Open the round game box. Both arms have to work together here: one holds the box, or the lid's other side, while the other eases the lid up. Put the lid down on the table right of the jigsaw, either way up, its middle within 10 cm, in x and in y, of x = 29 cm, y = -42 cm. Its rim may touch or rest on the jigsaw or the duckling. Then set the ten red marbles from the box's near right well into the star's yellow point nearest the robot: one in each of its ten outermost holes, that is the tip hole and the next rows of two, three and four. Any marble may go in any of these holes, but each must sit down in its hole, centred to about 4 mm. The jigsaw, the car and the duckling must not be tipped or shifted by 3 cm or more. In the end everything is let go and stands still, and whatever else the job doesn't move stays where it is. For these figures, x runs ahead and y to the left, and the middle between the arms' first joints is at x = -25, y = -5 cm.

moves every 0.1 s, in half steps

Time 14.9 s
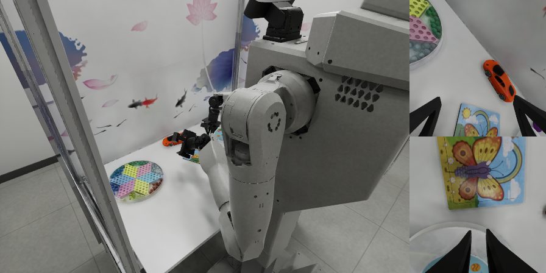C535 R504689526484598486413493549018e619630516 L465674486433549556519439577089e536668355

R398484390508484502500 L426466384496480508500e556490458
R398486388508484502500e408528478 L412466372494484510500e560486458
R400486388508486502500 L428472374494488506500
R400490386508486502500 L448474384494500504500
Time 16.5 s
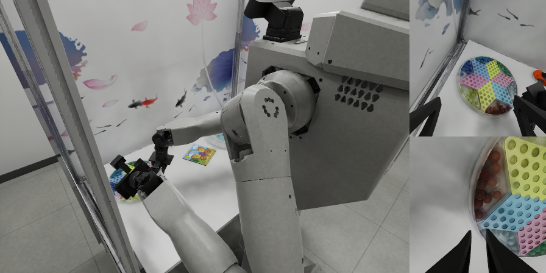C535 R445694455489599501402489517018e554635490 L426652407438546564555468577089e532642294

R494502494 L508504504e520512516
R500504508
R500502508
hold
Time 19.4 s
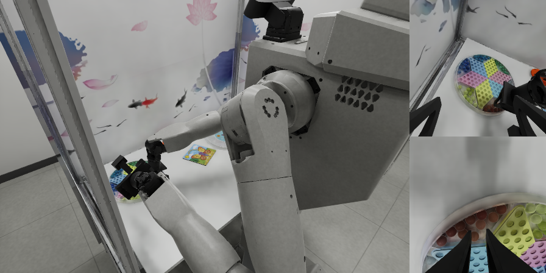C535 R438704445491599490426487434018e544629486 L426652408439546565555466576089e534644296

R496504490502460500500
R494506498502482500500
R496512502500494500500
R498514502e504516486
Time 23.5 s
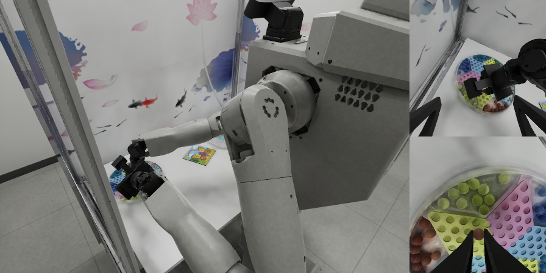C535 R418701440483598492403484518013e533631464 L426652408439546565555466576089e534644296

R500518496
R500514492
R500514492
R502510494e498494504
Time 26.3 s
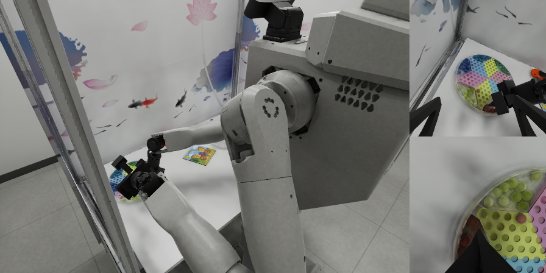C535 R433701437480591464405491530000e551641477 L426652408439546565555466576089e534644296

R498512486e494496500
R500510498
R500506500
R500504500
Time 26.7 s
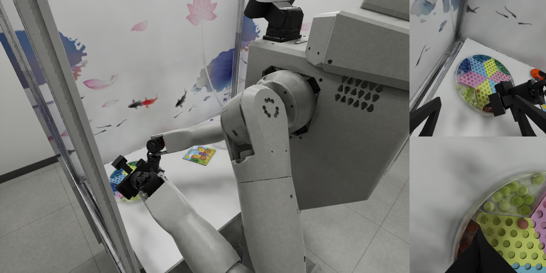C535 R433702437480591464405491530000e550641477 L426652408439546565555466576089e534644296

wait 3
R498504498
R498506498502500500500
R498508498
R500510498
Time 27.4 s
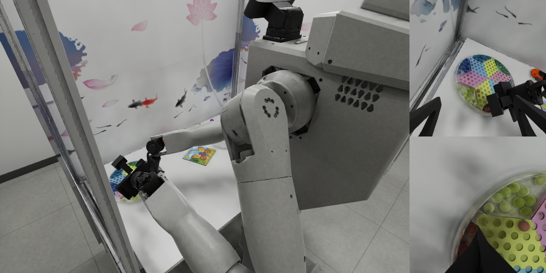C535 R433703436480591464405491529000e550641476 L426652408439546565555466576089e534644296

R502514506
R506518516
R506514518
R506510516
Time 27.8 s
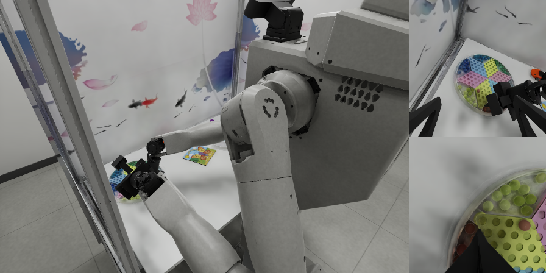C535 R433704437480591464405490529000e550641476 L426652408439546565555466576089e534644296

R506506516500502500514
R508506520500502500509e506494518
R508506520500500500507e506492520
R510508522
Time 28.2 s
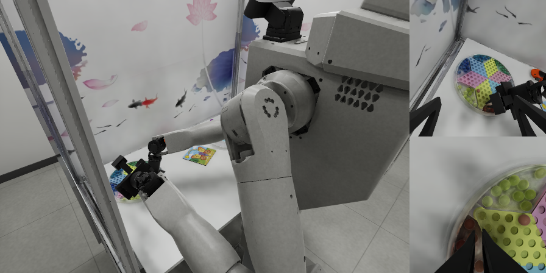C535 R433704439478591464405489529008e550640478 L426652408439546565555466576089e534644296

R508506524
R508506520
R508506520
R508504522
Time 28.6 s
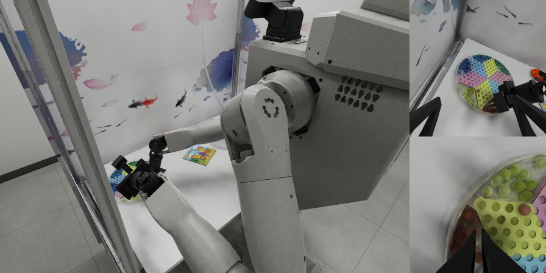C535 R434705442478591464405489529008e551640480 L426652408439546565555466576089e534644296

R510504522
R510504522
R506492514500500498493
R502480504500500498493
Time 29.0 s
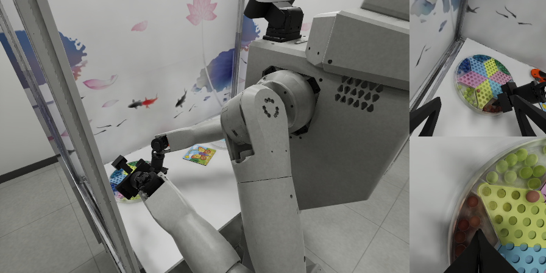C535 R436706445480591464405491529000e552639482 L426652408439546565555466576089e534644296

R496462498516482502519
R494448498532464504519
R488454500538456506515
R482466494538454508500
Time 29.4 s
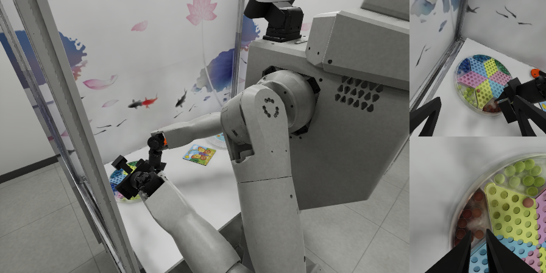C535 R436700446485596477401487509018e549634486 L426652408439546565555466576089e534644296

R490486496538456504500
R498494496538456502500
R496502496522474502500
R494512494506492502500
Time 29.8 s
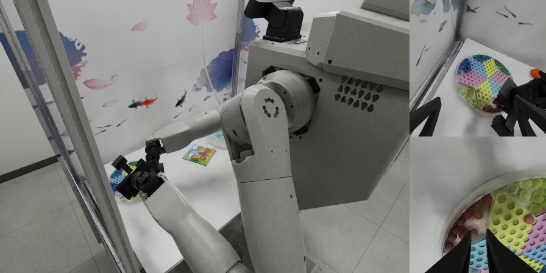C535 R436700444487599496404486477018e542627486 L426652408439546565555466576089e534644296

R494512498
R500512500
R502508502
hold
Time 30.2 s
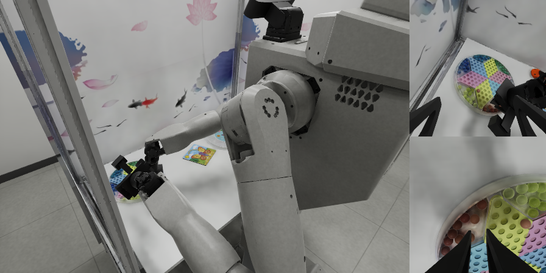C535 R435701443486599495404486477018e541628485 L426652408439546565555466576089e534644296

hold
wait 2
R500494498500490500500
R500486496500482500500
R498478498502464500500
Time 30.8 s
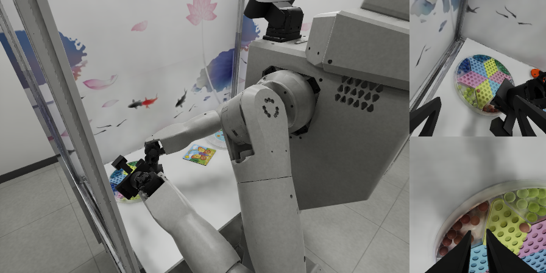C535 R435701442487599494406486468018e541627486 L426652408439546565555466576089e534644296

R498474500502452500500
R496480500502442500500e492488506
R496486502502438500500e494494498
R502498494500442498500
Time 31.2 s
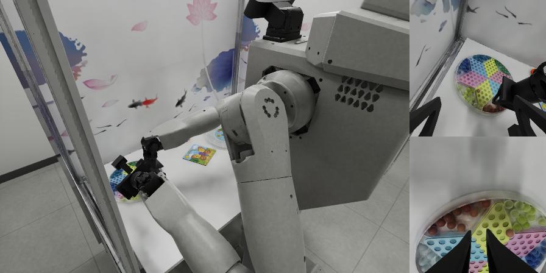C535 R434697442489599490424486436018e540624487 L426652408439546565555466576089e534644296

R504502498502448498500
R500502502502460498500
R494492502502472500500e496504490
R494504498502488502500e502518482
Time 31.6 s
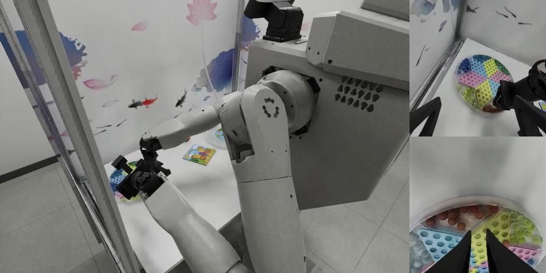C535 R435697443493599489447487416018e538623487 L426652408439546565555466576089e534644296

R500520488
R508528486
R504520490
R498506494
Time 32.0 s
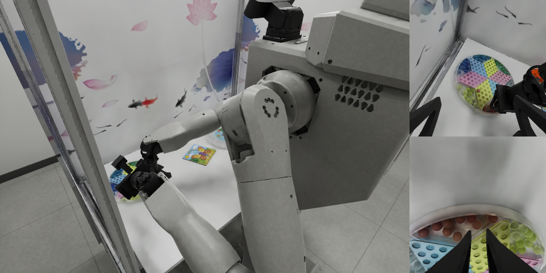C535 R436702441494599488448487416018e539625485 L426652408439546565555466576089e534644296

R496502498e502510488
Re502510490
R500502496
hold
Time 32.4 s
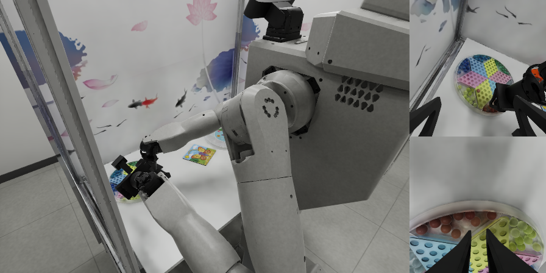C535 R435702441493599489447487416018e539626484 L426652408439546565555466576089e534644296

hold
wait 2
R504500504500522500500
R506502508498544500500
R506510498496534500500
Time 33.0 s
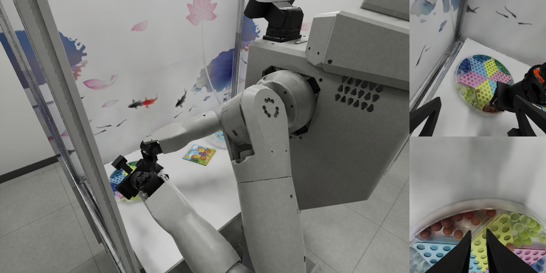C535 R435701441491599490434487426018e540628483 L426652408439546565555466576089e534644296

R504518492498516500500
R502522496500506500500
R504526498
R502522500
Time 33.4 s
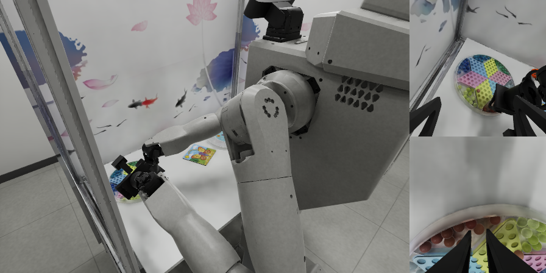C535 R436706442491599490430487429018e541630482 L426652408439546565555466576089e534644296

R502518498
R500512496
R500508498
R500504500500500500492
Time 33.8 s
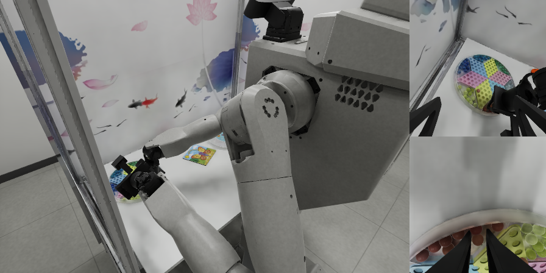C535 R436708442491599490430487430017e541631481 L426652408439546565555466576089e534644296

R500502500500500500492
R500496506500502500495
R500492512
R498484510
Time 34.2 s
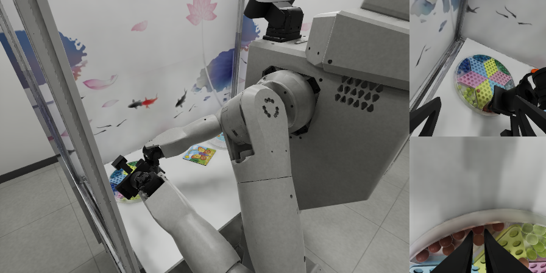C535 R436708442492599491430487430013e541631481 L426652408439546565555466576089e534644296

R500480504
R498472502e506500508
R496468506
R490468500498516502500
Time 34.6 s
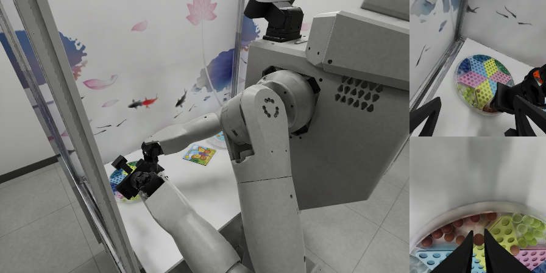C535 R435703441491599490430487430013e542630482 L426652408439546565555466576089e534644296

R486466494498530500500
R474470486494550498500
R464476480494566498500
R460488468492572498500
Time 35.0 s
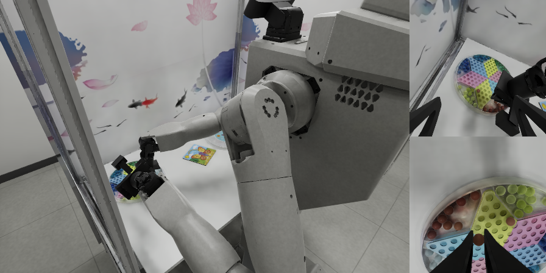C535 R430697443489599493408487464013e540631478 L426652408439546565555466576089e534644296

R462496464492570498500
R468504472492562498500
R472508482494556498500
R480510488496542498500
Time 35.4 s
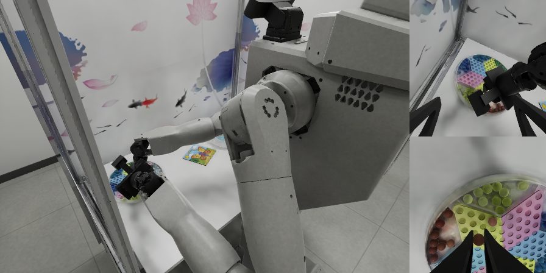C535 R424697438488599493401488506013e536633468 L426652408439546565555466576089e534644296

R486514492498530498500
R492510494498516498500
R494508498498508500500e492492500
R496502500e496492508
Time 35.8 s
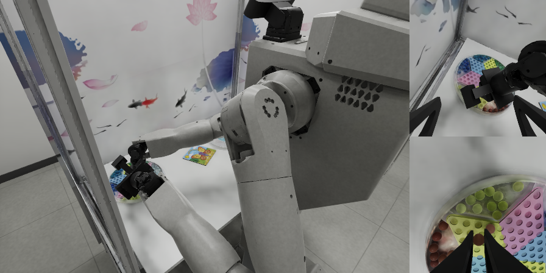C535 R423700436488599492402489517013e534633464 L426652408439546565555466576089e534644296

R498498506
R498496508
R498498506
hold
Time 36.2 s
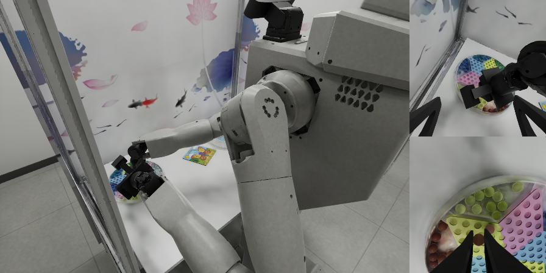C535 R422699436487599493402489517013e534632464 L426652408439546565555466576089e534644296

hold
R498504496
R496510492
R496516494
R496514492
R500512492
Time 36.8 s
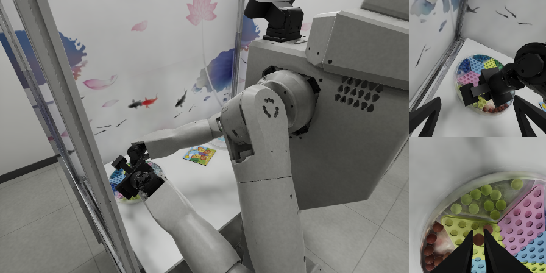C535 R421701437487599494402489518013e533632463 L426652408439546565555466576089e534644296

R502514494
R502512496
R502510498e496492506
R500504496500498500504e496492508
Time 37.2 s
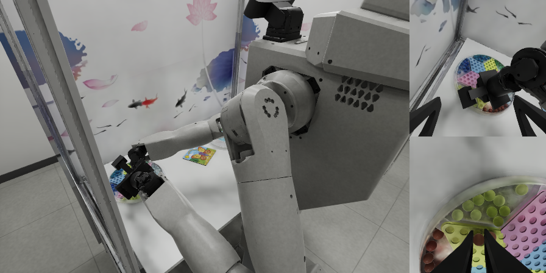C535 R422704435488599493402489518014e533632463 L426652408439546565555466576089e534644296

hold
R496496504
R498500504
hold
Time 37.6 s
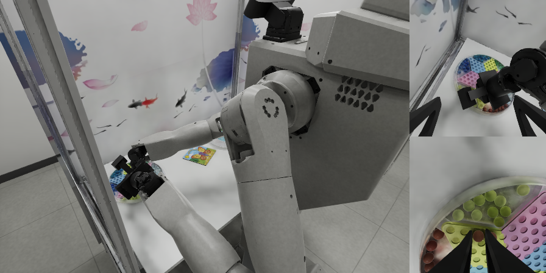C535 R422704436488599494402489517016e533631463 L426652408439546565555466576089e534644296

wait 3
R502500504
R504500510500502500500
R504494508
R504488500
R502486502
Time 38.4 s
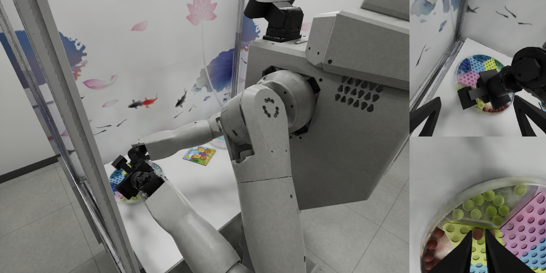C535 R422702436487599494402488517016e533631465 L426652408439546565555466576089e534644296

R502484504e496486518
R510486512502490500494e502486532
R514482524504478502494
R528490540506460502505
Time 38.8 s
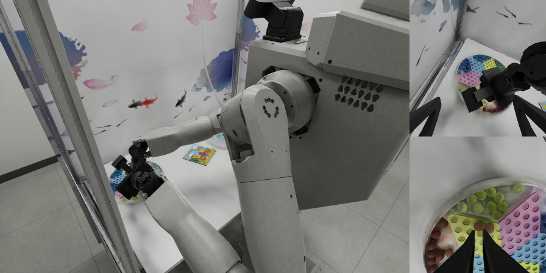C535 R423699436487599492401487511010e533629469 L426652408439546565555466576089e534644296

R544496554508448502509
R550500564510442502506
R548500568508444504500
R536502554506458504500
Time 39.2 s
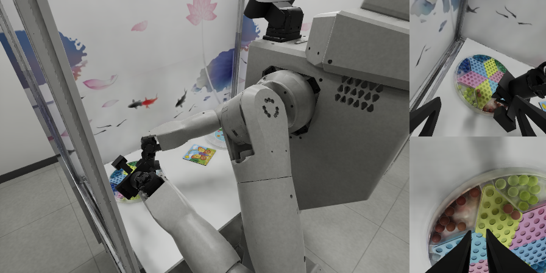C535 R432698447488599492407486467018e540628484 L426652408439546565555466576089e534644296

R528502538506470502500
R514510516504484500500
R504514492500494500500
R498514486
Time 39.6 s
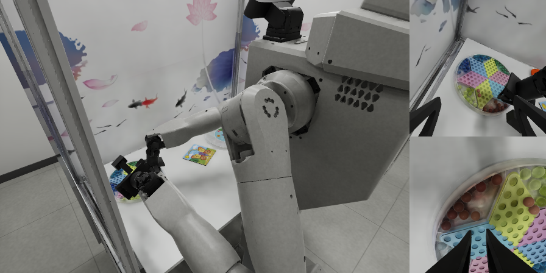C535 R434700451487599493410486459018e543627488 L426652408439546565555466576089e534644296

R500516488
R504514496
R504510498
R502506498
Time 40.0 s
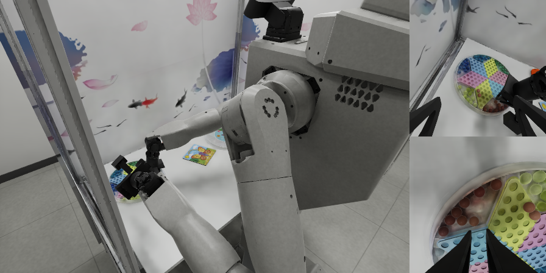C535 R435701450487599493410486459018e543627487 L426652408439546565555466576089e534644296

R502504498
R502504498
R502504498
R502504498
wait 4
R504500504500516500500
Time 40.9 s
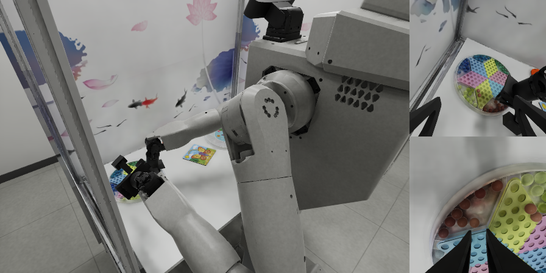C535 R435702450487599494410486460018e543628487 L426652408439546565555466576089e534644296

R508500508500534500500
R506512498500528500500
R500516486500512500500
R500520492
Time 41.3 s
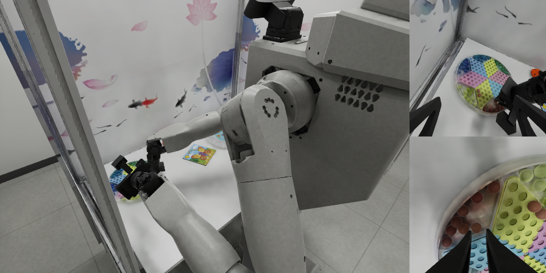C535 R435704450487599496405486473018e544630485 L426652408439546565555466576089e534644296

R502522500
R500516496
R502516496
R500510498
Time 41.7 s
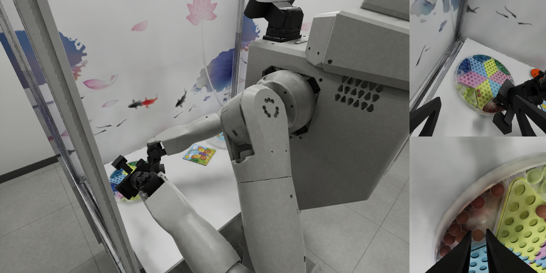C535 R435707450487599496404486474018e544631484 L426652408439546565555466576089e534644296

R500506500
R500502500500500500492
R500502500500500500492
R500496506500502500495
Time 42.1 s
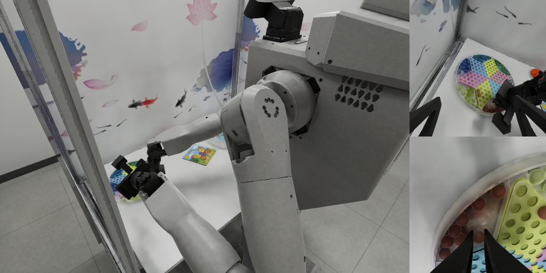C535 R435708450487599496404486474013e544631484 L426652408439546565555466576089e534644296

R500492514
R500484512
R500478506
R500470502
R498466506
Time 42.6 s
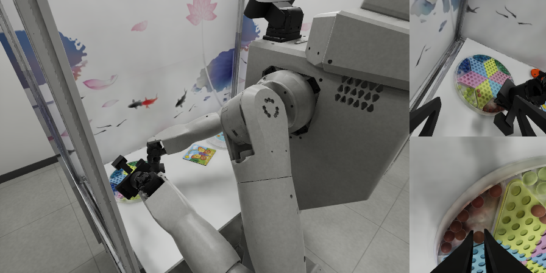C535 R436705449487599496405486473013e544630484 L426652408439546565555466576089e534644296

R488462498498512500500
R478458488496520498500
R462464474494530498500
R450470460492536500500
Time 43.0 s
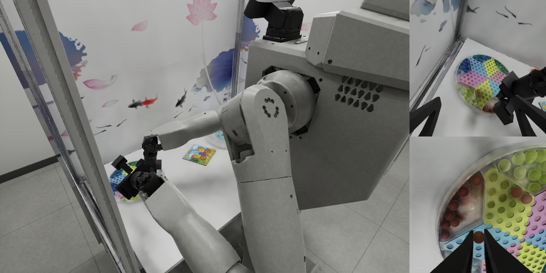C535 R431698449488599497401488490013e541629482 L426652408439546565555466576089e534644296

R450484452490536500500
R456500456490534498500
R470514470494528496500
R478516478496522498500
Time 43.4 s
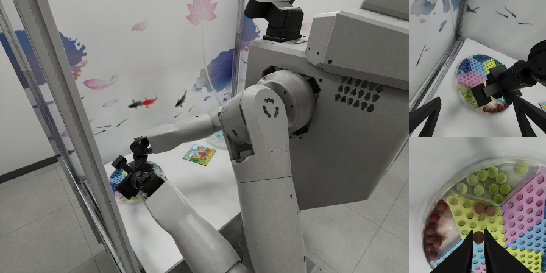C535 R423698442487599495401488512013e534629472 L426652408439546565555466576089e534644296

R484508486496514500500
R492506492496508500500
R498504500
R500502504
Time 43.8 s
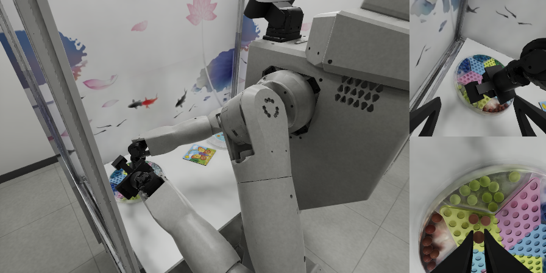C535 R421699440487599494402488516013e533629468 L426652408439546565555466576089e534644296

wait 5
R500504504
R500510510502498498500
R500512506
R498510498
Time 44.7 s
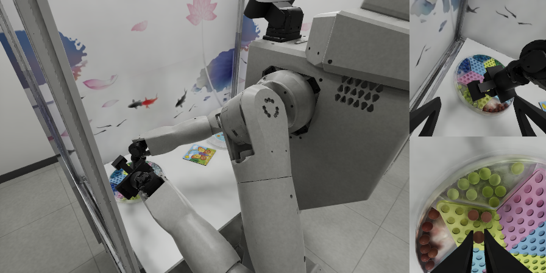C535 R422701442488599494402489518013e532629468 L426652408439546565555466576089e534644296

R498508494
R496508494
R498508494
R500506498
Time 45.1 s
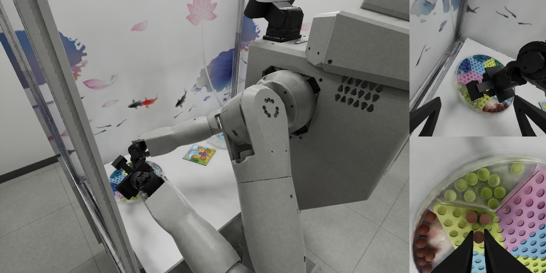C535 R421702442488599494402489518013e532629467 L426652408439546565555466576089e534644296

R502504498500498502506e500496508
R500502498500498502506
R502500502500500500505
hold
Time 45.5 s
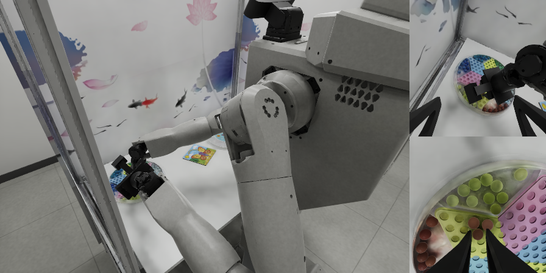C535 R421703440487599493402489517018e532629467 L426652408439546565555466576089e534644296

hold
hold
hold
hold
R502500506
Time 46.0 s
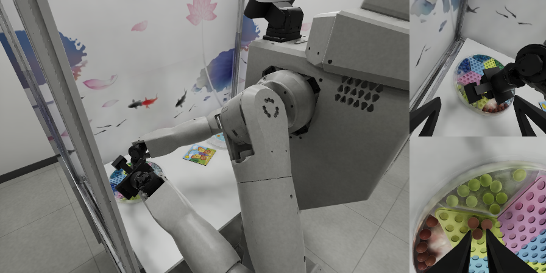C535 R421703440487599493402488517018e532629467 L426652408439546565555466576089e534644296

R504500512500502498500
R506498510
R502494506
R502490502
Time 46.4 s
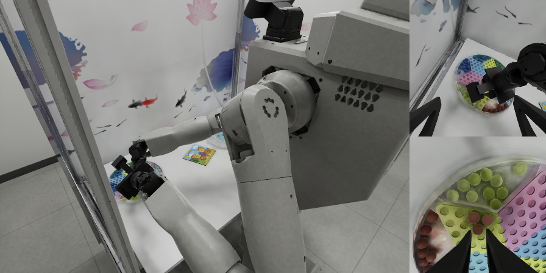C535 R421702442488599494402489517018e533629469 L426652408439546565555466576089e534644296

R500486500
R518482500502502500491
R534480500506506498491
R560488502508508498495
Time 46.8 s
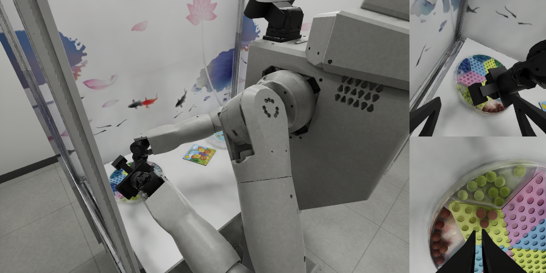C535 R424698440488599494403489519008e534629472 L426652408439546565555466576089e534644296

R576498504510510498500
R570510504508510498500e544514548
R556522504506508498500e534514530
R528524500
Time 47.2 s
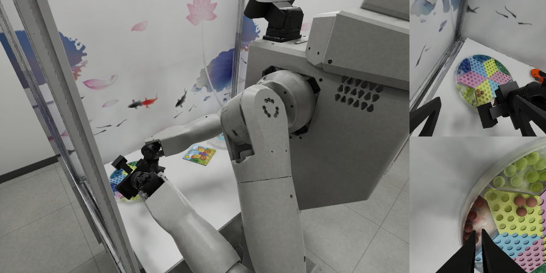C535 R438700442490599502404490525008e543632481 L426652408439546565555466576089e534644296

R508522492
R498522488
R498520488
R498518492
